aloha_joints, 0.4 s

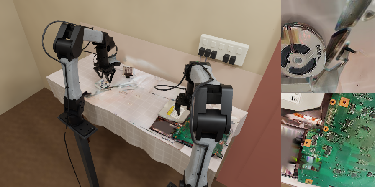R joints 34 100 84 -69 -1 9, 280 -123 122, 6 5 -100, 42 -91 -2, 72. L joints 19 99 71 -64 2 21, 282 398 69, -3 -6 -100, -4 -100 6, 68. Camera -347 -379 783, 59 49 -64, 64 -77 0
[0.326, 1.730, 1.237, -1.121, 0.043, 0.369, 0.69, 0.588, 1.741, 1.462, -1.210, -0.011, 0.155, 0.73]

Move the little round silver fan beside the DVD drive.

[0.383, 1.765, 1.243, -1.185, -0.023, 0.416, 0.68, 0.600, 1.708, 1.476, -1.182, 0.085, 0.189, 0.73]
